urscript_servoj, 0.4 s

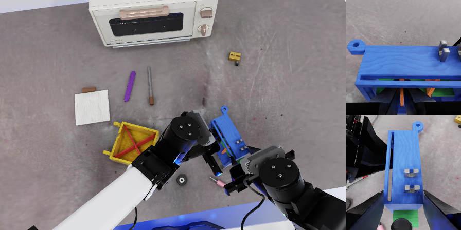R joints 36 52 38 -28 13 12, 255 -167 146, 69 23 -69, 31 -95 -1, 46. L joints -48 112 72 7 19 11, 316 -136 117, 28 -81 -52, -94 -33 0, 5. Camera 153 10 764, 34 -4 -94, -14 -99 0
servoj([0.6370, 0.9158, 0.6571, -0.4879, 0.2347, 0.2140]) # right
rq_move(122) # right
servoj([-0.8391, 1.9513, 1.2584, 0.1237, 0.3379, 0.2007]) # left
rq_move(242) # left

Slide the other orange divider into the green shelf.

servoj([0.6327, 0.9199, 0.6597, -0.5030, 0.2188, 0.1962]) # right
rq_move(160) # right
servoj([-0.8391, 1.9515, 1.2574, 0.1269, 0.3374, 0.2008]) # left
rq_move(195) # left
